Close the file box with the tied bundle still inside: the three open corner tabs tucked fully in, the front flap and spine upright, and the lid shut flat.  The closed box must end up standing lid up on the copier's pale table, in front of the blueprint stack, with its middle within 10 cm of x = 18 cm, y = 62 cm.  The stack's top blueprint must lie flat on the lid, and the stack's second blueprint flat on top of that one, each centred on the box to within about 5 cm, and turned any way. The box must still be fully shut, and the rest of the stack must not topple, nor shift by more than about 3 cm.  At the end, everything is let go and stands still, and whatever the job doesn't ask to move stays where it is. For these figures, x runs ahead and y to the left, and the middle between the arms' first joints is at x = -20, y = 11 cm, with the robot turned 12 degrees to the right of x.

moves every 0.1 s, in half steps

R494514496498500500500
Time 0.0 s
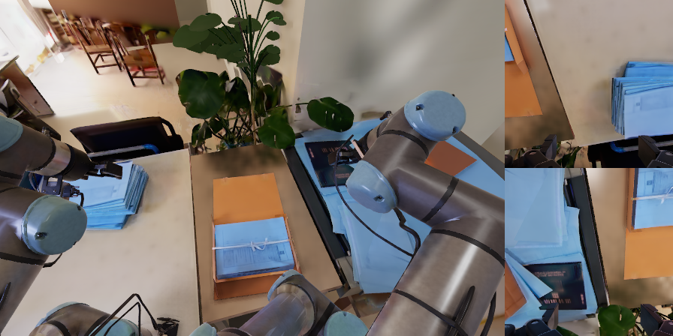C548 R564620362498587550400500497087 L393624356497588547400498497088

R479554486492498503500
R454614469482498505500
R428682443469496506500
R402746413460494505500
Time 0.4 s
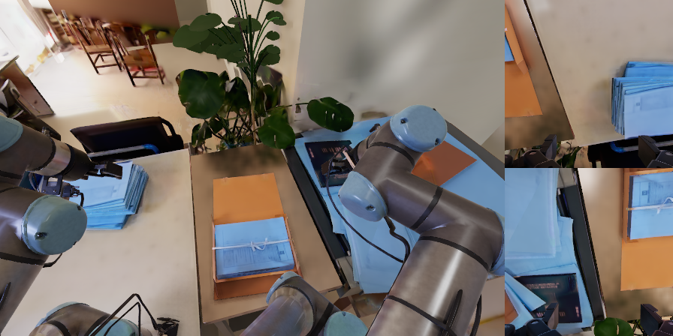C548 R560632359496590544400497496087 L393624356497588547400498497088

R417706424466494503500
R407738397460492501500
R432676421470494500500
R422712390464492497500
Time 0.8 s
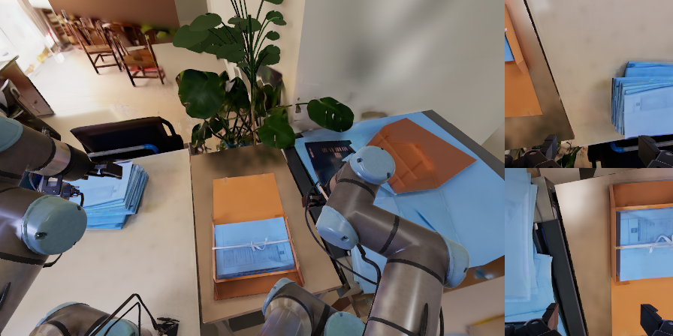C548 R549659348494595529400495494087 L393624356497588547400498497088

R416740361458492495500
R433696381466492495500
R432710361465492491500
R439704353465490489500
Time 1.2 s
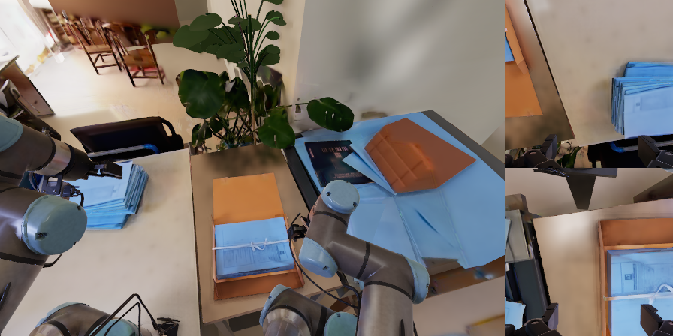C548 R540684333495599514400496491087 L393624356497588547400498497088

R455656382473492490500
R462644385475492490500
R475608410480494493500
R483574437486496493500
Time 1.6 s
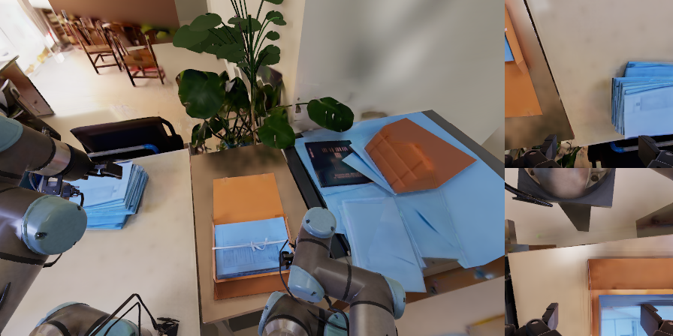C548 R535702319498600503401499488087 L393624356497588547400498497088

R491546459492498495500
R496524478
R499512490
R500506496
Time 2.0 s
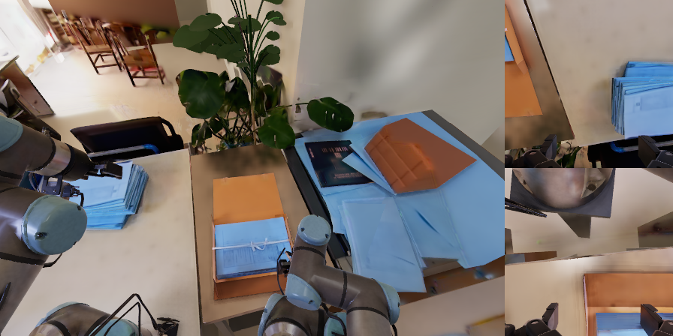C548 R534707316500600500401500487087 L393624356497588547400498497088

hold
hold
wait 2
L509510511498500500500
L537540537492500495500
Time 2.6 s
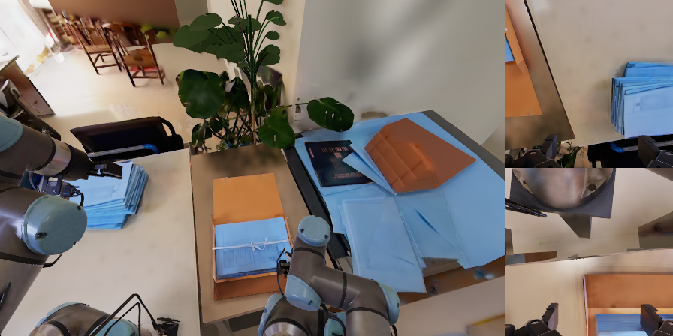C548 R534707316500600500401500487087 L393624356497588547400498497088

L581586574482500493500
L632642608473498488500
L683702628463496485500
L657674602469496488500
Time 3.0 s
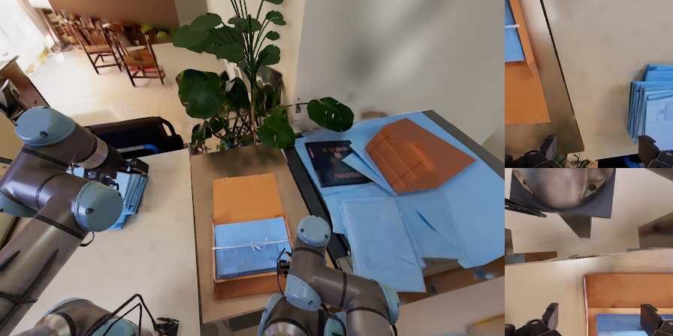C548 R534707316500600500401500487087 L404635365500592540400501497088

L684714594463494489500
L636664560472496494500
L663706552464494495500
L622660533472496498500
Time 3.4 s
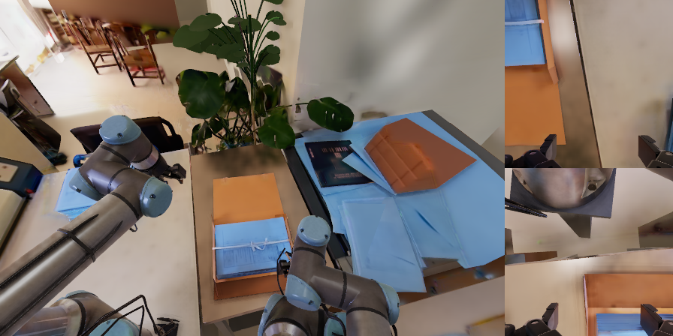C548 R534707316500600500401500487087 L425661377503597525400505494088

L649704519466494499500
L660732500464492501500
L631692494470494502500
L628702477470492504500
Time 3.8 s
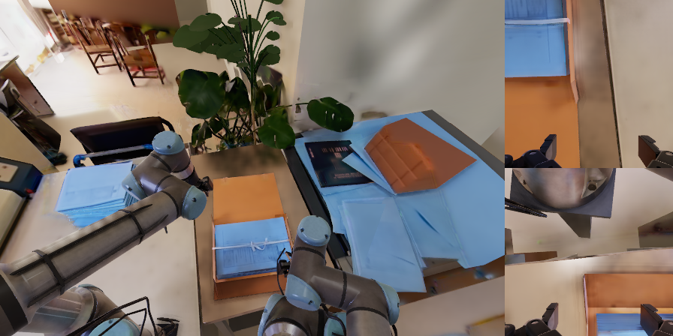C548 R534707316500600500401500487087 L443685378502599511401503491088

L609684468472492504500
L587654468478494504500
L560610474484496503500
L537568483490498501500
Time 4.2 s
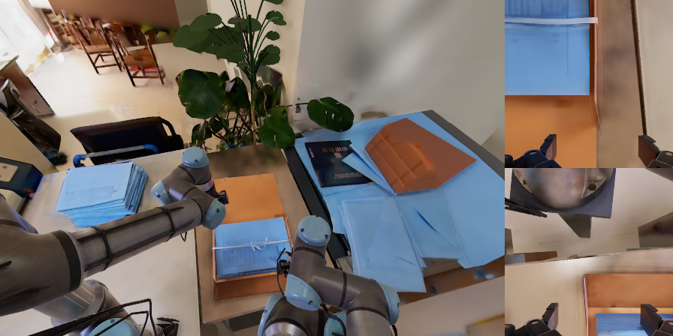C548 R534707316500600500401500487087 L453703375501600502401501488088

L521536490
L510518495
L506508496
L502504498
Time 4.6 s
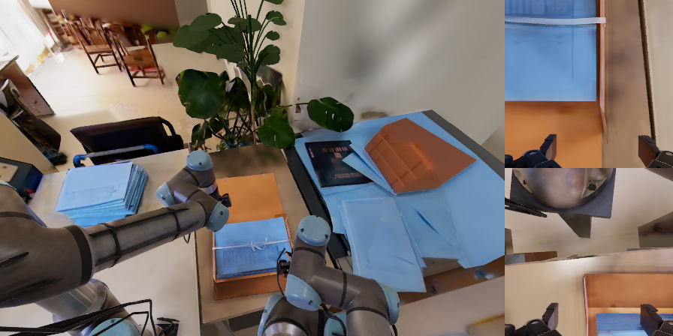C548 R534707316500600500401500487087 L455707374501600500401501487088

hold
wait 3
R498512500 L500512500
R498524500 L502524500
R498536500 L502534500
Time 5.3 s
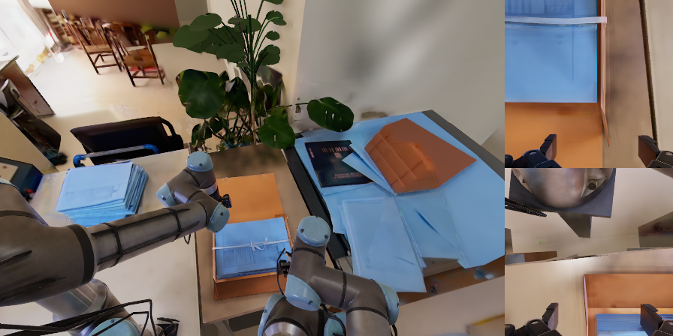C548 R534707316500600500401500487087 L456708374501600500401501487088

R498544498 L504542500
R498546498 L504546500
R500548498 L504548500
R500550498 L504548500
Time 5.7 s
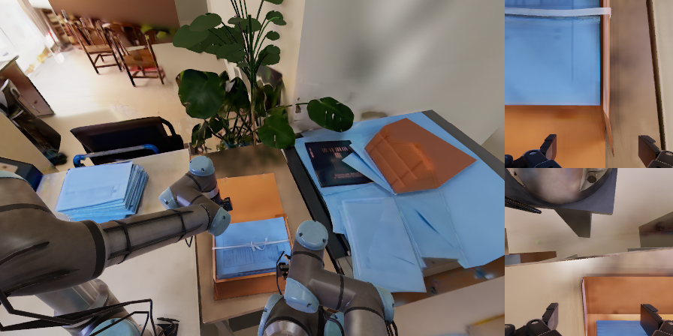C548 R534713316500600500401500487087 L456714374501600500401501488088

R500550500 L504550502
R500540500 L502538502
R488528499 L514528501
R476518498 L524516502
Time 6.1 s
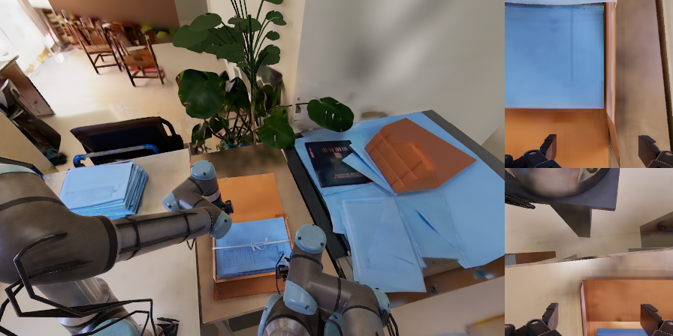C548 R534718316500600500401500487087 L457719374501600500401501488088

R464510497 L534508503
R456506497 L542504503
R452504496 L548500506
R450502498 L550500506
